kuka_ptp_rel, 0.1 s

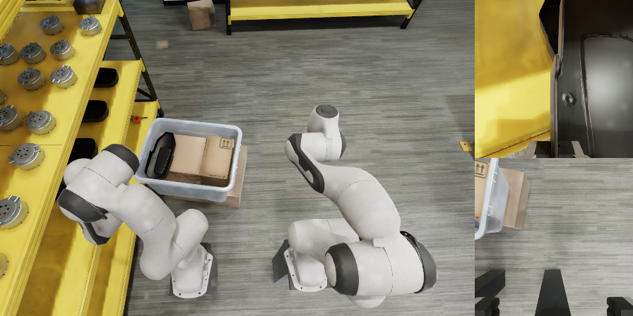R joints -1 -39 1 -159 -1 120 46, 325 -253 315, -1 -1 -100, -1 -100 2, 78. L joints 47 18 14 -156 3 201 32, 231 664 111, 19 42 -88, 93 -37 3, 5. Camera -196 50 1261, 49 -2 -87, -5 -100 -1

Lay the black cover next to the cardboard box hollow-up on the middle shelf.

L: PTP_REL {A1 0.59, A2 0.37, A3 0.71, A4 -0.30, A5 -0.65, A6 1.00, A7 -0.31}
L: GRIP(0.0)
